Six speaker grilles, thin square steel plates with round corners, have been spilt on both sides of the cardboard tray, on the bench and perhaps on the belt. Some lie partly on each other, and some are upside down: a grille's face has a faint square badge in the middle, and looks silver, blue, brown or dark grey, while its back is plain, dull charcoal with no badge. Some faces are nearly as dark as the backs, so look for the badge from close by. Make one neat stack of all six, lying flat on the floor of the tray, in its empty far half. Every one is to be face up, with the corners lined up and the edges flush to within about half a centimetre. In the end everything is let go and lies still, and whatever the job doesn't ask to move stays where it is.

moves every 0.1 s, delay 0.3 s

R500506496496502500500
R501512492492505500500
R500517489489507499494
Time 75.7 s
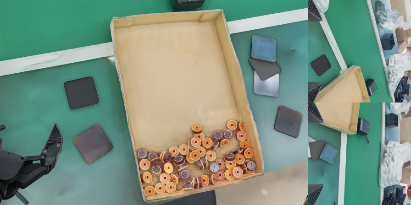C574 R634662317473559576595502532108e637649195 L475660286520556580597500476108e487626156

R499520487486508499494
R498523485491507501491
R498512492494504501493
R497504496492503500500e559475512
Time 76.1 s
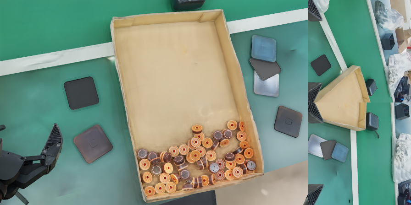C574 R636669312480569570597505523106e638650197 L475660286520556580597500476108e487626156

R499509493487506499500e572472523
R507514484481510498500e577467527
R509515476477514499500e581459526
R511516469473517499492e584451525
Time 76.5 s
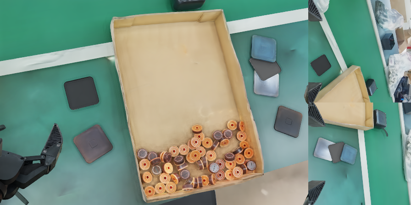C574 R633677310482574565598508518098e640649199 L475660286520556580597500476108e487626156

R515519463469521499492e584445526
R519528455464524499492e577445530
R523538450459526499495e567449534
R526547451457526498500e556454539
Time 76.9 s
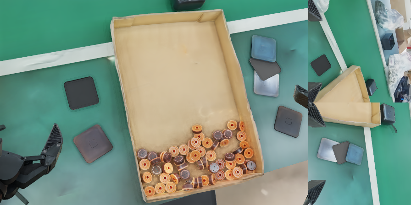C574 R630682311485579560599508515095e652644203 L475660286520556580597500476108e487626156

R526551455459523496500e542461542
R520546467466517496500e526473541
R508536484478511497500
R501524495487508499500
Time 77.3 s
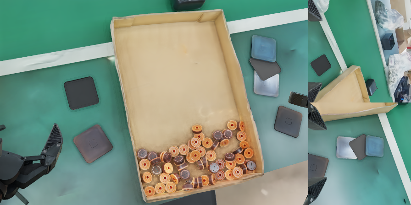C574 R634694299496597526598509483089e669632213 L475660286520556580597500476108e487626156

R499519497490506500500e504493523
R499510499495503500500e506490515
R503503499
hold
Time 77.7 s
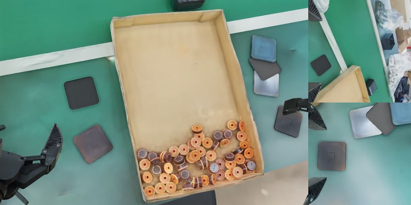C574 R636705294499600503595502470089e673628224 L475660286520556580597500476108e487626156

hold
hold
R500506499 L503505503498503502500
R500512499 L506510507495506505500
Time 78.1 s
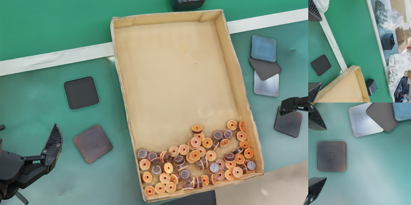C574 R636706294500600500595500469089e674626227 L475660286520556580597500476108e484626157

R499520497e502497505 L511515512492510507500e446500521
R497524497499501501500e501497506 L514517515491513509500e437500531
R502521497 L514519515491514510493
R500517498 L514518516491513509493
R498511499500500500494 L514518516491513509491
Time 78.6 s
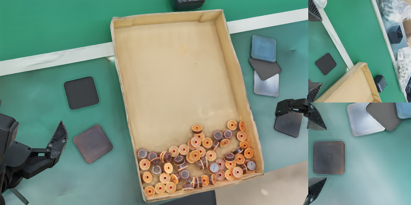C574 R635712294499600501595501468089e674626227 L478665289523565573594505466108e473627162

R498507499500500500494 L513517517491513510494
R498503499500500500489e502496504 L514518516491513510494
R499502499499500500492e504494505 L514518517491514509500e464488566
R501500500499499500489 L513518517490514509494e470484568
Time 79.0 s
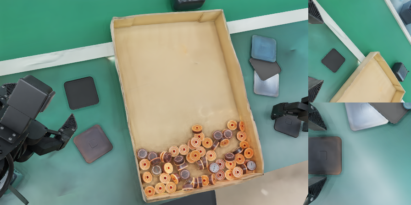C574 R636718293500600500595500468086e674627228 L484674295526579556583511446100e450627185

R500500500500500500492 L509518518491513511495
R500500499500500500489 L511517517491513510494
R500500499500500500491 L511518516491513510500
R500487499500500500489 L509519515491513510500
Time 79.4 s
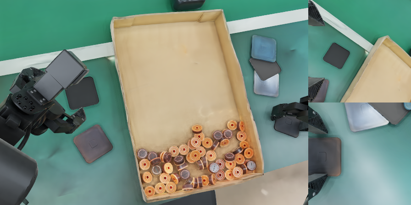C574 R636718294500600500595500468077e674626229 L489682300524588541572512431095e439624208

R500474498500500500489 L508521513491513510500
R501456501500497500490e518469505 L504523511491513510500
R501445501500495500490e521459509 L505524508491513510500
R491446508501492499490 L503525507491513510500
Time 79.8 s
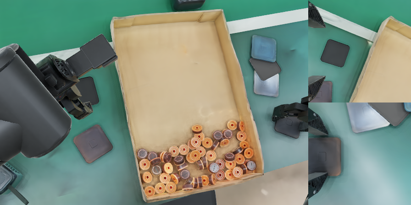C574 R635715293500600500595500468074e676623230 L493690305518595524556510418091e437619232

R478452513501490499490 L504526506490513510500
R458471519501490500490 L501522505492511509500
R447488523502492501490e479519539 L501517504494509507500
R438497523501492503490e479507548 L499508503497504504500
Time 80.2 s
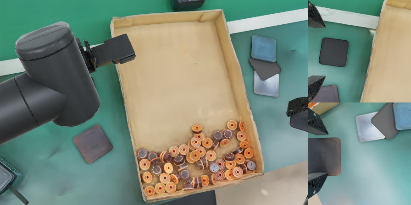C574 R632693294501600498597499477074e679615236 L495702307506600505537503407091e442615250

R444497524501491500490 L500502502e502494508
R443498524501491500490 Le500494504
R442498524501492500490 L499499502
R444498524501492500490
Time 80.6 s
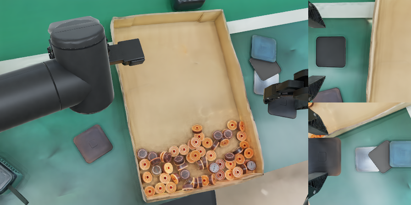C574 R610690303500600499599500488074e671619251 L496707308500600500529500404091e447613259

R443498523500492500490
R444499523500492500490
R444499523501492500490
R444504522501492500490
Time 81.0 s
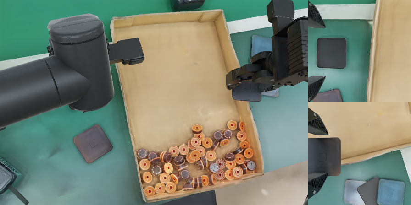C574 R588690311500600499600500499074e656621269 L495706309500600500529500404091e447612259

R445509521500491500490e446489532
R452523517500491500490e448486527
R462533518501491499490
R476534510500493498490
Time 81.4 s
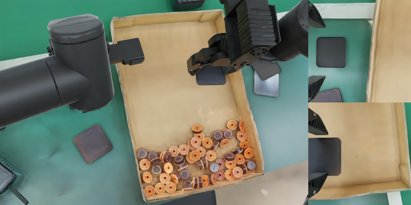C574 R568692319499600500600501509074e639621280 L495706308500600500529500404091e447612259

R485529505499495499490
R493516502 Le499495503
R499505500 Le499495503
L499499502
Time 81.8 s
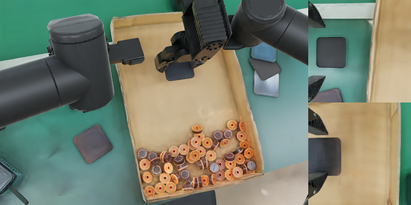C574 R554704325499600500598501520074e621618287 L495706308500600500529500404091e447612259

hold
hold
hold
hold
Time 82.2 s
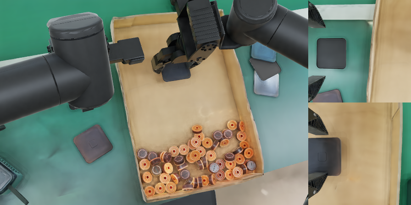C574 R553707325500600500598500521074e618618287 L495706309500600500529501404091e447611260

hold
hold
hold
R499508501 L500506500
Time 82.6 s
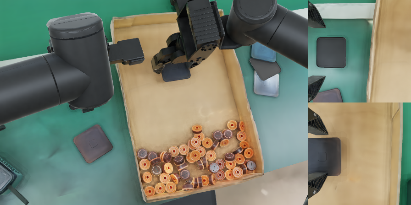C574 R553707325500600499598500521074e618619287 L495706308500600500529500404091e447611260

R499516501501500500490 L501512500
R500518500 L501519497
R500518499 L501523496499501500500
R500514500 L500522496
R500510499 L500519497
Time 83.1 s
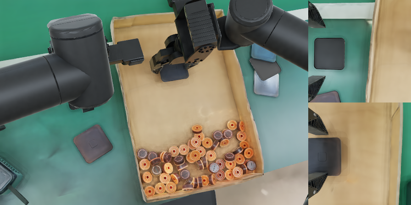C574 R553711326500600501598500521074e616619287 L496710309500600501529501404091e448613260

R500505499 L500512498500500500493
R500503499 L500507498500500500493
R500502499 L500503499500500500488
L500502500500500500491
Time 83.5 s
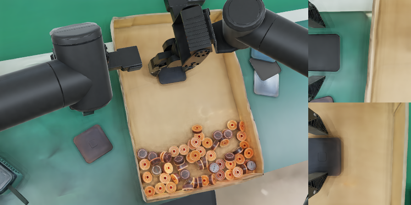C574 R553715326500600501598500521074e614620286 L496717308500600500528500404090e449616260

L500501500500500500488
L500501500500500500491
R500500499500501500516 L500500499500500500489
R500500500500501500516 L500500499500500500491
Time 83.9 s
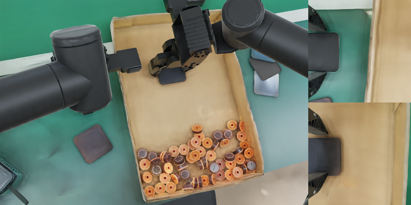C574 R553716326500600501598500521074e614620286 L496718308500600500529500404079e449616260

R500500500500500500512 L500487499500500500489
R501500501500500500505 L500475499500500500489e494484504
R500488501 L500463502501501493489e480476492
R500476500500501502500 L499457504503502487490
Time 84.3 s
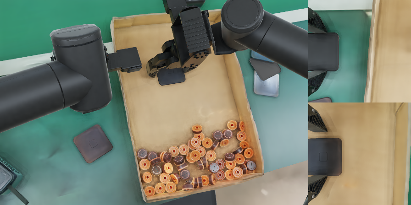C574 R552716325500600500598500521085e614621286 L496717308500600500529500404074e448615259

R498471502500501510500e531490503 L497459503504501484490
R500472503499502516500e539491500 L501461502504502482490
R504473504499502517500 L503465501503502482490
R502474502498502518500 L506469500503502482490
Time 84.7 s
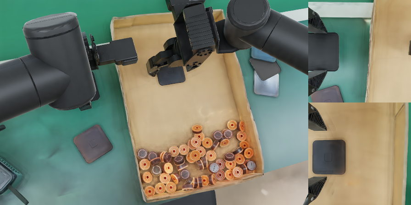C574 R551709324493600499598507521088e620619286 L497701308516599502526498404074e440606252

R502475499497501518500 L515475501503502482490
R505475498498502518500 L519480501503501482490
R508477496498502518500 L526484501503502482490
R511479494498502518500 L527487501503502483490
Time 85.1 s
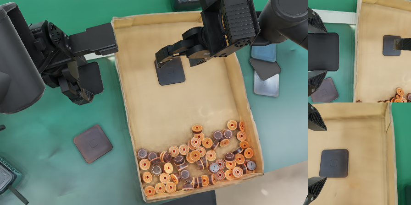C574 R552698325468595496593532518088e635617284 L501688309542590506522496402074e432600241

R514480494498502517500 L530487501502502482490
R515481492498502517500 L529488501502501482490
R516481492498502517500e527504477 L529488502503501482490
R516482491497502517500e524505477 L531488501503502482490e505519499
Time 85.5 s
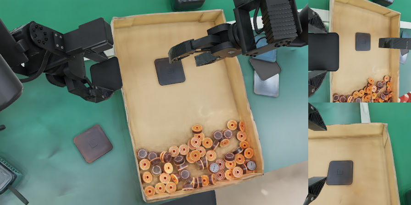C574 R554689322443582495581557514088e649617278 L514681309566575507517495402074e431601237

R515481491497502518500 L531488501502502482490e507522501
R516482491498502518500 L532488500502502482490
R517482491498502517500 L532488500502503482490
R516482490497502517500 L532488500502503482490
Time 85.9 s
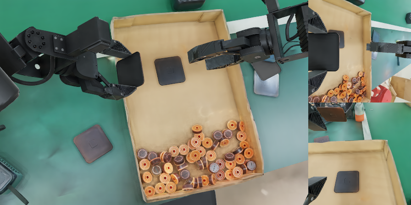C574 R559681319426567493566574511088e658617270 L525676310581558509514496401074e432605237

R515482491497502517500 L532488501502502482490
R517483491498502517500 L531488500502502482490
R512484492498502517500 L532487500503502482490
R507486493497502516500 L532488501503502482490e527536504
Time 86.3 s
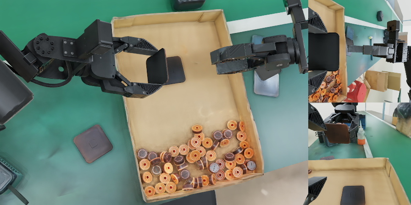C574 R565672315409541493541591506088e666617262 L541669311595531507508497400074e438616240

R495489495497502517500 L526490501502502485490e526532503
R486492498497502517500 L520492501501501487490
R482495498498501515500 L510496502500500493490
R484496499498501512500 L503500500
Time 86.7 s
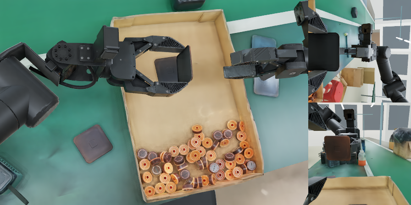C574 R567665312402520494520598503088e668619258 L552664311600508505505500400074e445626243

R491498501499501506500
R496500501e496507498
Re498505498
hold
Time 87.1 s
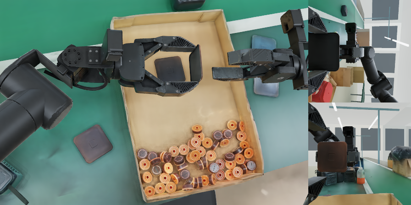C574 R561663311400500495500600500088e664624257 L556663311600500504504500400074e450632243

hold
hold
hold
hold
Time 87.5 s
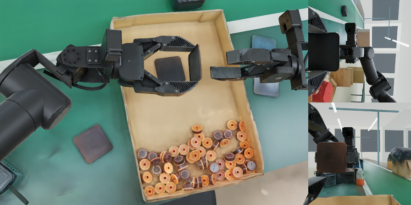C574 R561663312400500496500600500088e663626257 L556663311600500504504500400074e450632243

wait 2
R487501498500500499500
R474502497
R470499495500499500500
R473500496
R485500497500499500475
R494499498500499500475
R500499500500500500480
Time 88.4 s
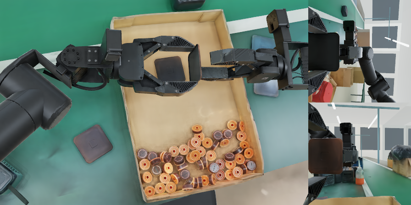C574 R552664311400502496502600500088e660628257 L556663311600500504504500400074e450632243

R500500500500500500490
R500500499500500500490
R500500499500500500490
L501500500500500500515
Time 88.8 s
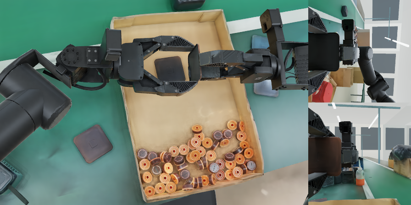C574 R550663311400502495502600500074e659629258 L556663311600500504504500400074e450632243

L501500500500500500515
L500500500500500500513
L500500500500500500506
hold
hold
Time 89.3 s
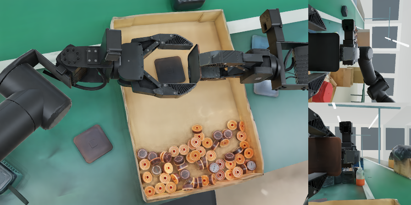C574 R549663310400502495502600500074e659629258 L556663311600500504504500400084e450632243

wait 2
L488500500499500503500
L475500499498499506500
R510501501500500497490 L467501500497496512500
R520501502500499493490 L467500500496495516500
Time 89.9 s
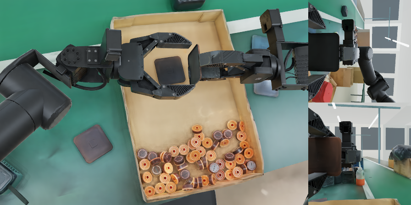C574 R550663310400502495502600500074e660629258 L555663311600501504504499400088e448629242

R517506505502499487490 L469501496496496517500
R507510508503499483490 L472503493495496517500
R500513507503498482490 L475507487495496517500
R498515508503498482490 L478510483496496517500
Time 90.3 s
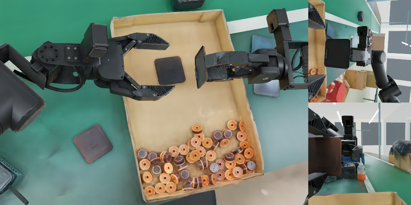C574 R554665311401510495510600500074e661627258 L543664310598519509510494401088e439620238

R496515509503498482490e491498513 L480514479495496517500
R494515509503497482490e488500514 L481514479495495517500
R493514510503497483490 L480514479495495517500
R494514511503498483490 L481514478495496516500
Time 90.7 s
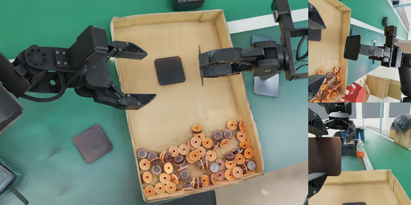C574 R556673314407537494537593504074e662623262 L533669305589544513519490402088e431606232

R494516510503498482490 L481514479495496516500
R494516509503498482490 L481514480495496517500
R493515509503498482490 L481513480495496517500
R494516509503498482490 L481513481495496516500
